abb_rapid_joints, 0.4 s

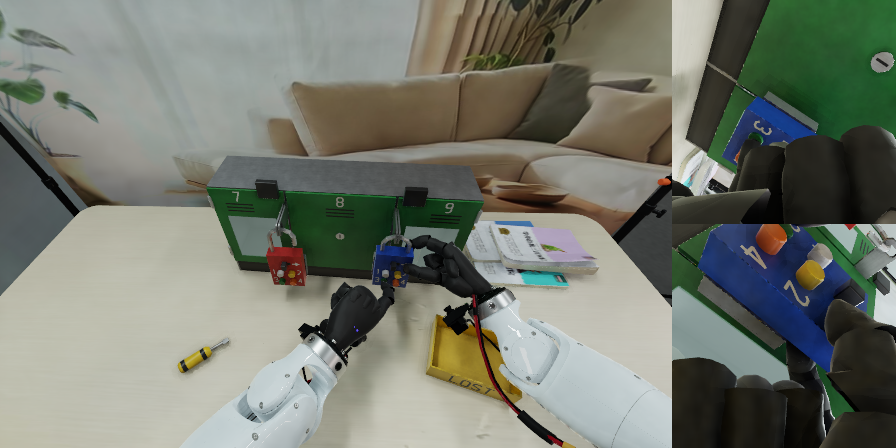R joints -64 -48 34 -66 7 -40 -25, 521 -143 161, 10 98 15, -100 9 3, 21, tips -4 -137 189, -4 -166 188, -20 -127 109, -5 -129 101, 11 -124 92. L joints 81 -80 -46 -78 132 15 12, 482 -52 82, 67 -21 -72, 60 -42 68, 94, tips -63 75 188, -55 183 194, -34 122 110, -15 126 105, -3 128 97. Camera 161 -12 613, 71 1 -70, 0 -100 -1
T_ROB_R: MoveAbsJ [-64.3,-48.4,33.6,-66.1,6.6,-40.1,-25.2], vmax, fine, tool0;
T_ROB_R: g_MoveTo 21.3;
T_ROB_R: Set_thumb [-3.9,-137.4,188.8];
T_ROB_R: Set_index [-3.6,-165.8,188.5];
T_ROB_R: Set_middle [-19.8,-126.9,109.2];
T_ROB_R: Set_ring [-4.9,-128.9,101.0];
T_ROB_R: Set_little [11.0,-124.3,92.3];
T_ROB_L: MoveAbsJ [81.4,-79.9,-45.8,-77.7,132.0,14.6,11.9], vmax, fine, tool0;
T_ROB_L: g_MoveTo 93.7;
T_ROB_L: Set_thumb [-62.9,75.1,187.9];
T_ROB_L: Set_index [-55.2,183.4,194.3];
T_ROB_L: Set_middle [-33.5,122.3,109.9];
T_ROB_L: Set_ring [-14.7,126.0,104.5];
T_ROB_L: Set_little [-2.8,128.1,97.1];

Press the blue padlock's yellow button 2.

T_ROB_R: g_MoveTo 0.0;
T_ROB_R: Set_thumb [-4.1,-137.6,188.8];
T_ROB_R: Set_index [-3.5,-165.8,188.4];
T_ROB_L: MoveAbsJ [82.5,-80.7,-44.4,-84.1,134.5,11.7,5.9], vmax, fine, tool0;
T_ROB_L: g_MoveTo 94.6;
T_ROB_L: Set_thumb [-62.7,75.2,188.0];
T_ROB_L: Set_index [-55.0,183.2,194.3];
